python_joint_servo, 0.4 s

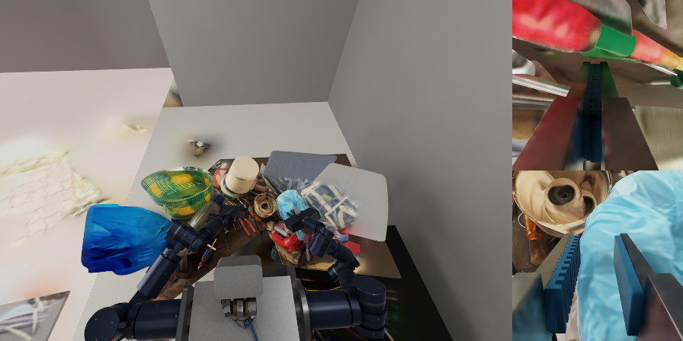R joints 134 -79 45 123 21 -102 -144, 453 -245 227, 65 30 -70, 42 -91 0, 19. L joints -10 123 100 -57 -22 2 -1, 627 51 23, 70 -17 -69, 23 97 -1, 0. Camera -41 -35 1249, 62 -3 -79, -5 -100 0
right.servo_j([2.343, -1.374, 0.781, 2.151, 0.372, -1.787, -2.513])
right.gripper.move(0.019)
left.servo_j([-0.176, 2.140, 1.752, -0.997, -0.379, 0.042, -0.023])
left.gripper.move(0.000)

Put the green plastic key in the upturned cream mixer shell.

right.servo_j([2.343, -1.378, 0.776, 2.147, 0.372, -1.787, -2.514])
right.gripper.move(0.018)
left.servo_j([-0.165, 2.193, 1.845, -0.963, -0.446, -0.011, -0.061])
